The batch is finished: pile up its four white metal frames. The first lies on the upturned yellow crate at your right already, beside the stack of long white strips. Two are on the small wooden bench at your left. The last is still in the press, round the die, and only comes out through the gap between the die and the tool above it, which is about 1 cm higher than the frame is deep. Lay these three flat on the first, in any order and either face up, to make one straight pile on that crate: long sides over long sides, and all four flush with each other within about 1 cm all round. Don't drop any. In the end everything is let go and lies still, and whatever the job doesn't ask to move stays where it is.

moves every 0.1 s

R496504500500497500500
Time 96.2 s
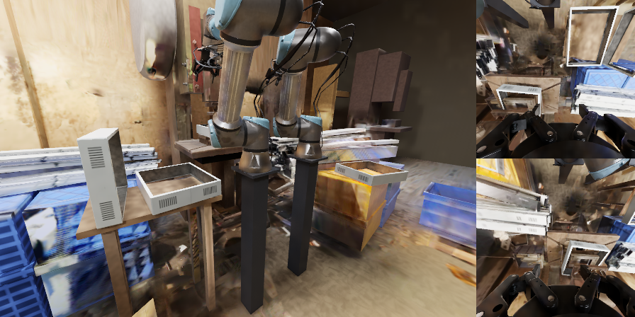C515 R559460594471586542419501442088 L454464522472588538418499443088

R492508500501495501500
R481519500501487501500
R471529500502481502500
R456544499503471503500
R445556499503464504500
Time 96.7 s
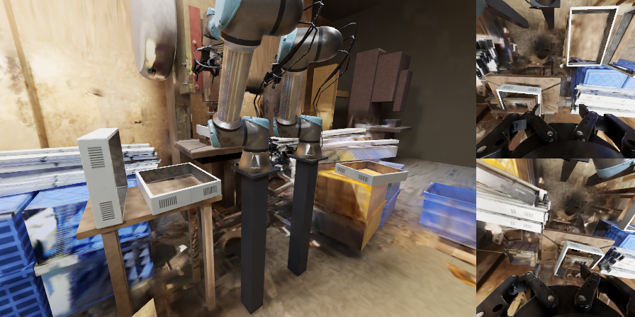C515 R554464594466585539426501433088 L454464522472588538418499443088

R434566498503457505500
R428573498503452506500
R423577497503450507500
R421580496503448508500
R420581495502447508500
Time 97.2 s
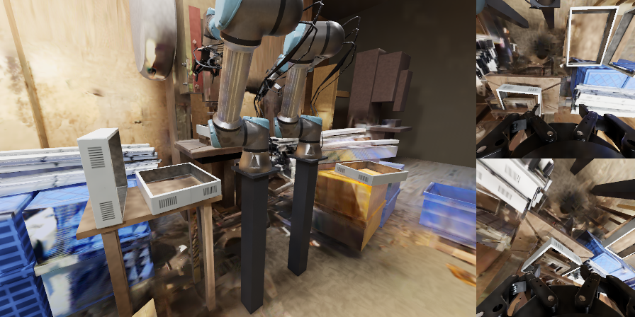C515 R534485594447582520465500407088 L454464522472588538418499443088

R420582495501447508500
R422580495500448508500
R424579495499449508500
R432570495499455507500
R440562496499460506500
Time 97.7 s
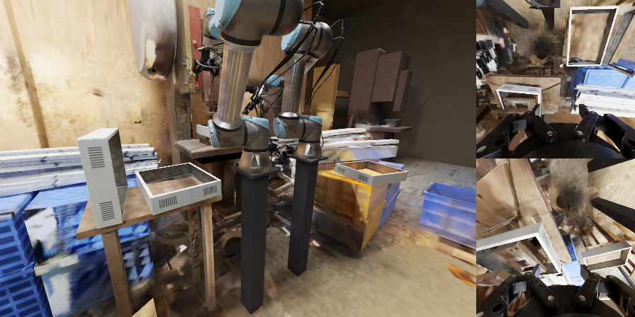C515 R509511593438577485522500403088 L454464522472588538418499443088

R453549497499469505500
R464537498499476504500
R476524498499484502500
R486514499499490501500
R492508499500495501500
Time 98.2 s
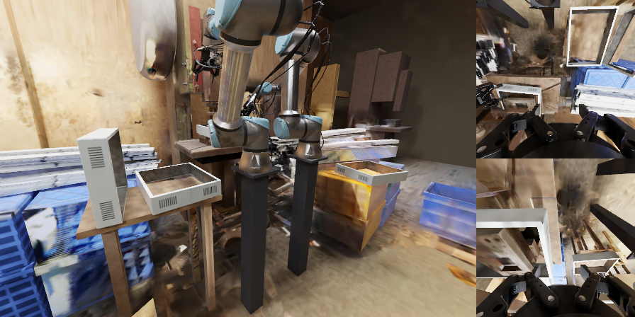C515 R499521593440574470545500411088 L454464522472588538418499443088

R496504500
R498502500
hold
hold
hold
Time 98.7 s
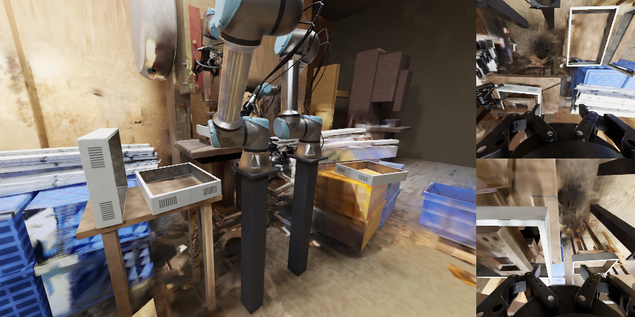C515 R498522593440574469546500411088 L454464522472588538418499443088

hold
R497504500
R493507500
R485515500
R479521500
R475525498
R473528496
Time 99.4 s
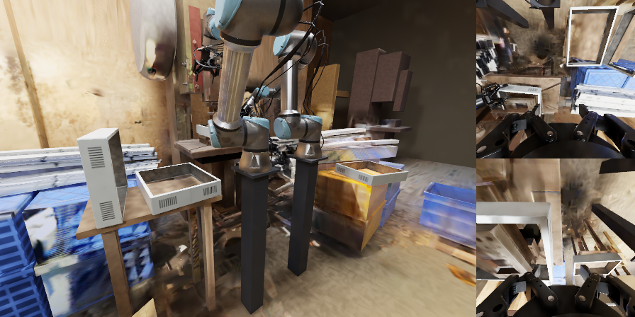C515 R493527593440574469546501411088 L454464522472588538418499443088

R474528493
R476528491
R479525491
R482522491
R488515494499500500460
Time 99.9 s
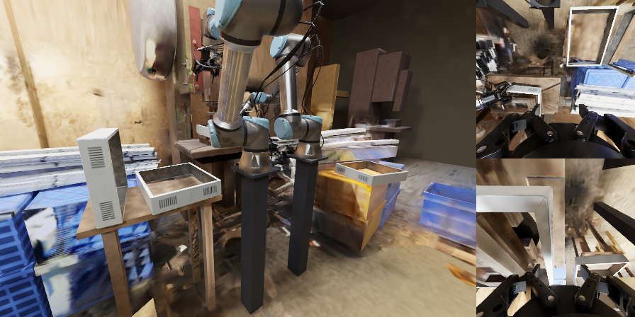C515 R486535590440574469546501411088 L454464522472588538418499443088

R493510496499500500460
R496505498499500500460
R498503499
R499501499500500500460
R500500500500500500460
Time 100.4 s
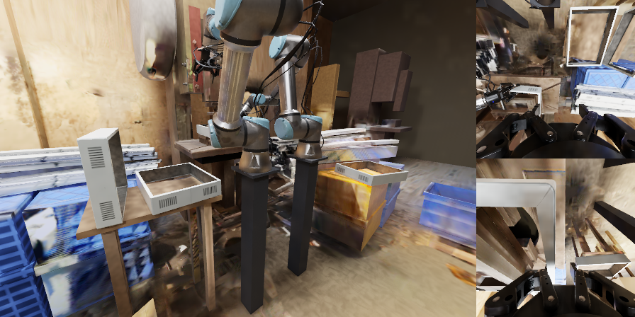C515 R485536590440574469546500411048 L454464522472588538418499443088

R500500500500500500460
R500500500500500500460
R501500500500500500462
R501500500500500500476
R501500500500500500487
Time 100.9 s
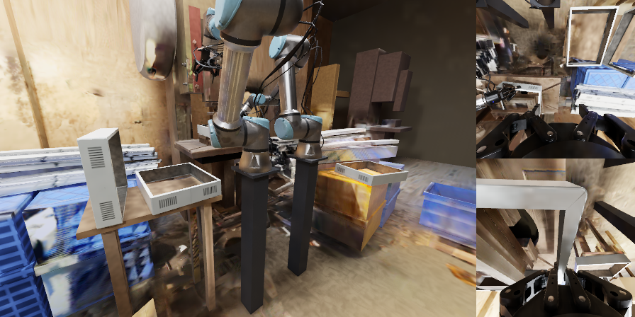C515 R485536590440574469546500411013 L454464522472588538418499443088

R500500500500500500487
R500500500500500500487
hold
R501495499501500500490
R501489498503500501490
R505479490504500501490
R508470484504500502490
R513463475504500502490
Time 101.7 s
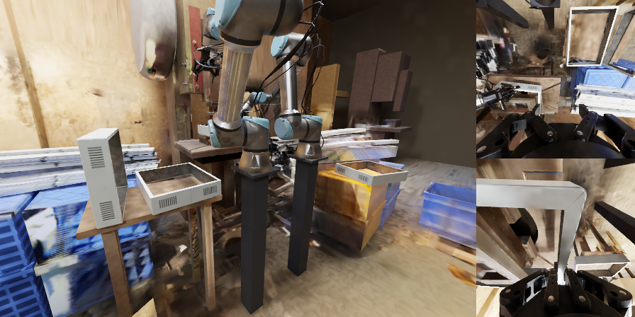C515 R486533587440574470546502411014 L454464522472588538418499443088

R517459468
R519457464
R519457462
R516463467
R513470473
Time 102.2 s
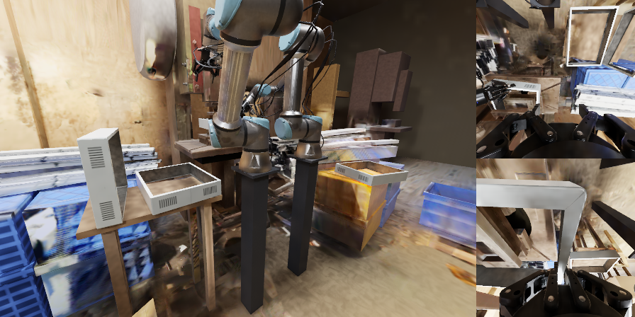C515 R492521577439574472546504411014 L454464522472588538418499443088

R509479482
R505487489
R502492494
R501495498
R500497499
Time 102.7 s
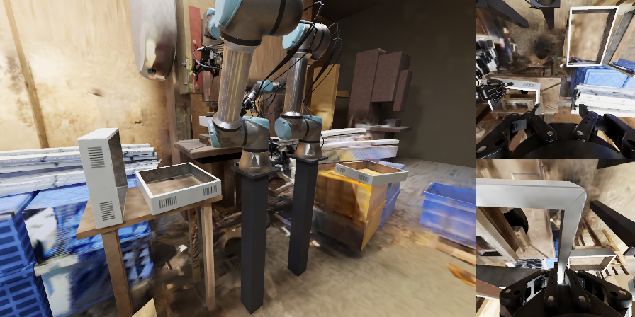C515 R493517574439574472546504411014 L454464522472588538418499443088

R500497500
R499498500
hold
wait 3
R502500496
R505500491
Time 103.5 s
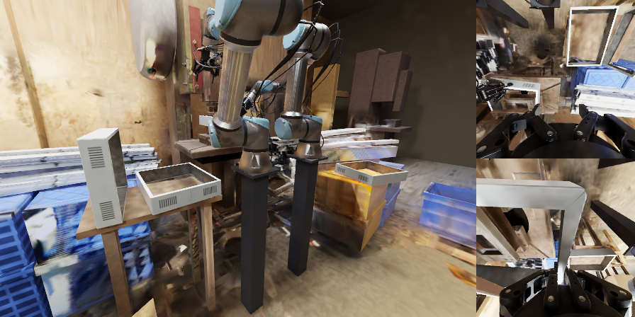C515 R493517574439574472546505411014 L454464522472588538418499443088

R513500478
R520500467
R529501454
R536501445
R540501438
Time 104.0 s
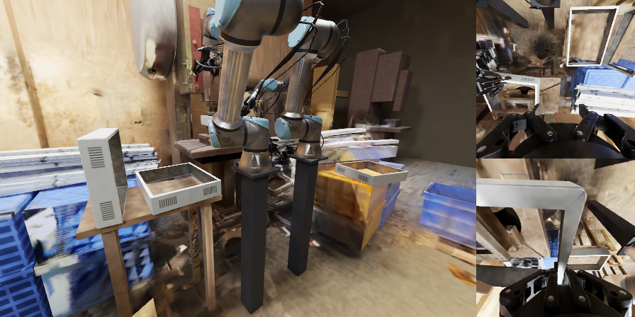C515 R500516563439574472546505412014 L454464522472588538418499443088

R543502435
R545502433
R546502433
R550503444
R553503455499498500490
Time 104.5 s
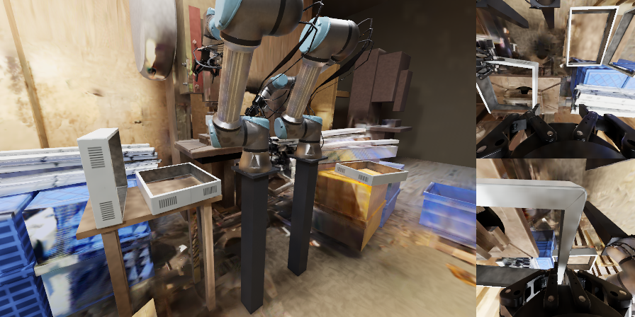C515 R512516545439574472546505412014 L454464522472588538418499443088

R557503482499497500490
R560502506499495500490
R567502532499494500490
R573500552500494500490
R581500562499495500490
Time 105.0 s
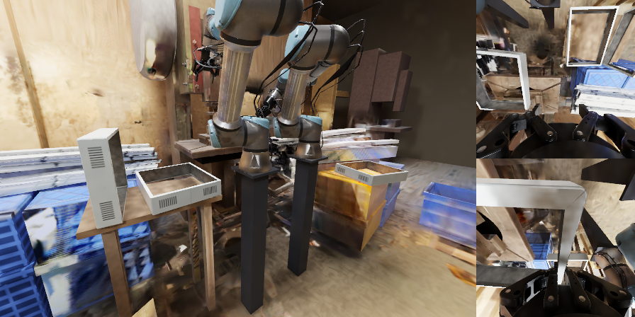C515 R532517547440574470550505414014 L454464522472588538418499443088

R587499566
R594500564499501500490
R598500561499504501490
R603500554499508501490
R606500548499511501490
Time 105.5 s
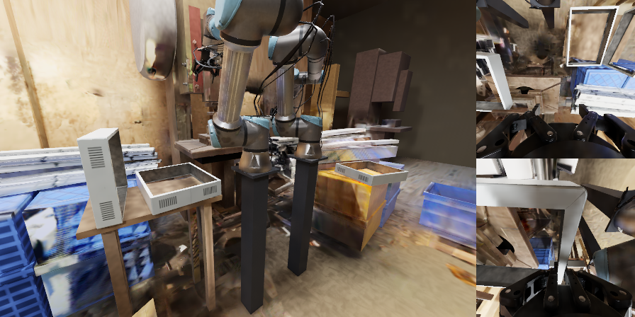C515 R559517567440574470549505413014 L454464522472588538418499443088

R610500540499515500490
R612500534499519500490
R614500526499523500490
R616500520499527501490
R617501512499531501490 L496502495
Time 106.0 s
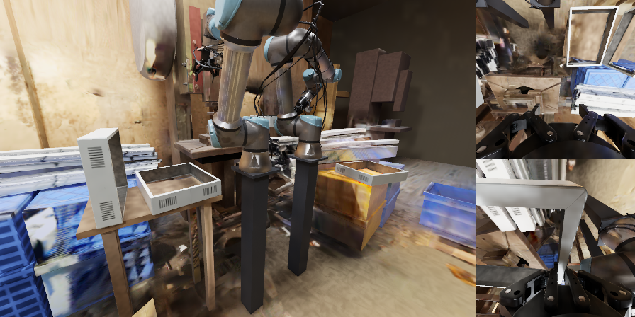C515 R593517578435574483530504405014 L454464522472588538418499443088

R617503505499535502490 L492503490499500499500
R617505498499538502490 L481507476497501498500
R618506494499541502490 L471511464496501497500
R617509489499543502490 L457516447494502495500
R617510486499544502490 L446520434492502494500
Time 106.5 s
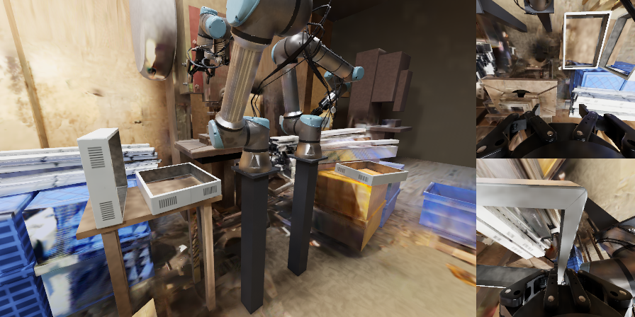C515 R628518578432573509491504401014 L447467514474590536417498444088

R616513483499545502490 L437522422491503493500
R616516481500546502490 L432525414490503493500
R616520480500545502490 L429526410490503493500
R615523479500545501490 L427526407490503493500
R614527479500544501490 L427527406490503492500
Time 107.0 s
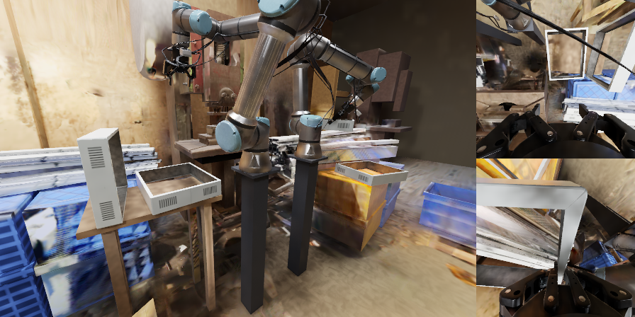C515 R663523573443572539446503416014 L427474490481595526416498446088

R614530479500544501490 L426527405490503492500
R611535480500542501490 L426527405489504492500
R609539480500541501490 L426528405489504492500
R599550482500537501490 L426528404489504492500
R589560484501533501490 L426528404489503493500
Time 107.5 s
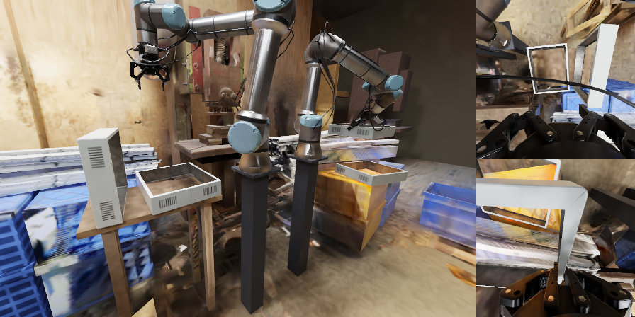C515 R696534568464572559416503446014 L404482462490598516414499450088

R569572487501526501490 L426528404489503493500
R551581490501519501490 L426528404489503493500
R531586493500512501490 L430528409489503493500
R518589496500507501490 L434528414490503494500
R508585498500504501490 L447536431492502495500
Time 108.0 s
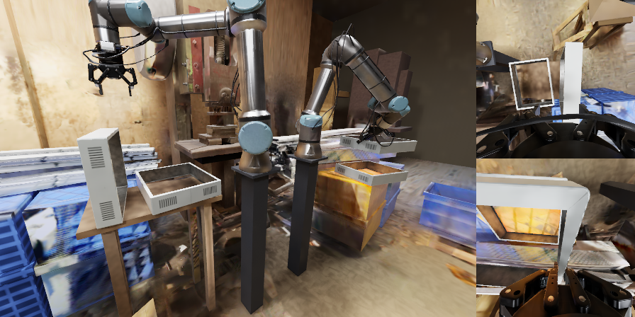C515 R711557565476572566407503463014 L383491435497600505412500452088

R503581499 L458543446494502496500
R500566499 L473542464496501497500
R499553500 L483539478497501498500
R498535500 L490528488
R498521500 L496519494
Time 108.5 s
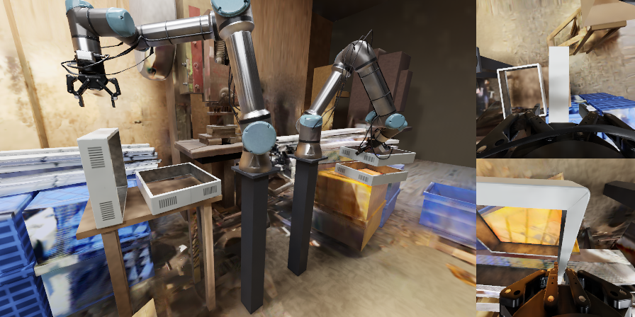C515 R712575565477572566407503464014 L374501424500600500411500454088

R498512500 L498511497
R498506500 L499506498
R498504500 L500504499
R498502500 L500503499
R499501499 L500502499
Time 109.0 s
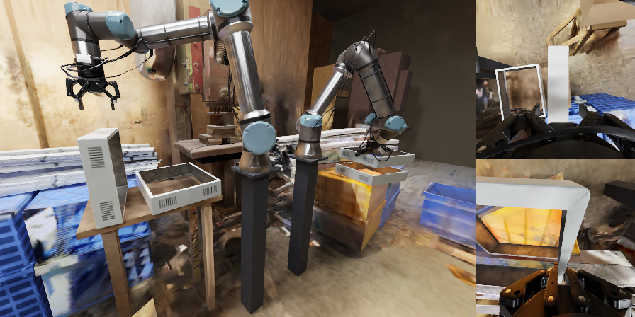C515 R712578565477572566407503464014 L374503423500600500411500454088

R499501499
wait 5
R500504501 L500505501
R499508501 L499511502
R498516502 L499525503501499501500
R497524503 L498538504
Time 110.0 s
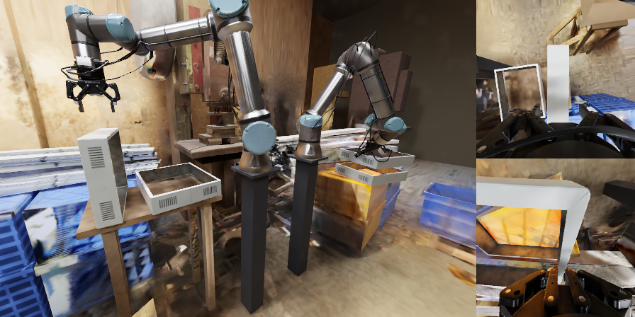C515 R711580565477571566407502464014 L374506423500600500411500454088

R497529504500499500490 L498545505
R497533504 L499549505
R497530504 L499547504
R498526503 L500544503
R499520502 L500538502
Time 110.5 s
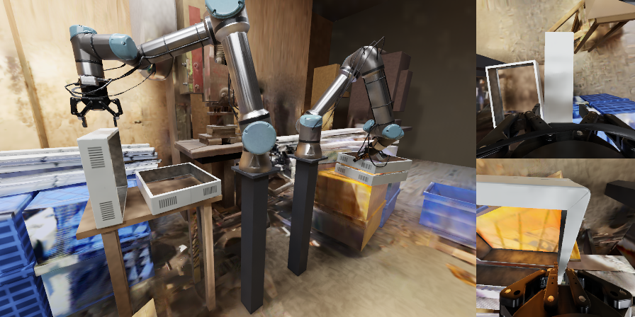C515 R710589566476571566407502464014 L373520424500600500412500453088

R499516501 L500533502
R500510501 L500523501
R500506501 L500515501
R500503501500499500527 L500508501500500500460
R500501500500499500527 L500504501500500500460
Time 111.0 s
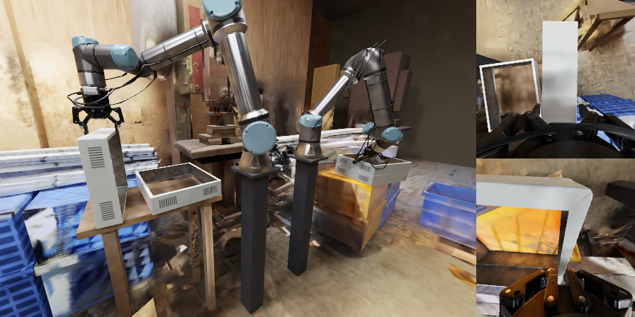C515 R710592566476571566407502464014 L373526424500600500412500453088

R501501500500500500527 L500502501500500500460
R501500500499500500527
R500500500499500500519 L500500501500500500460
R500500500499500500505 L500500501500500500460
R501495498 L500494501500500500460
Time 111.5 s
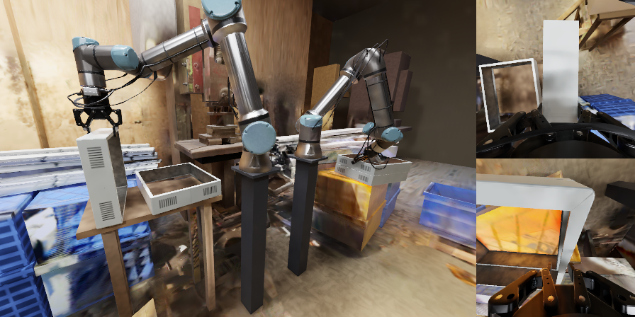C515 R710592566475572565407502463040 L373527424499600500412500453072

R502491496 L500487501500500500460
R504479492 L500470501
R505469488 L500453501
R506455487 L499438500
R506445487 L500431500
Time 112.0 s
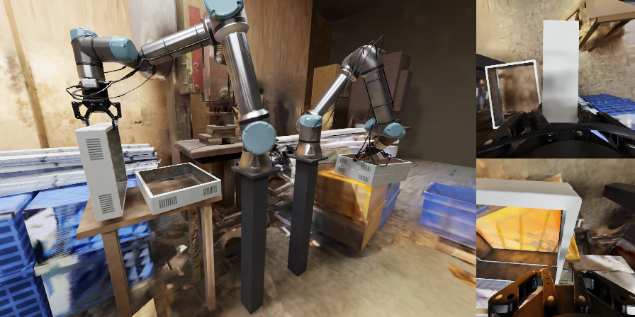C515 R711587564475572565407502463040 L373521425500600500412500453072

R505441490 L500437500
R504440493 L500446499
R503449496 L500462499
R502459498 L500474499
R501472499 L500484499
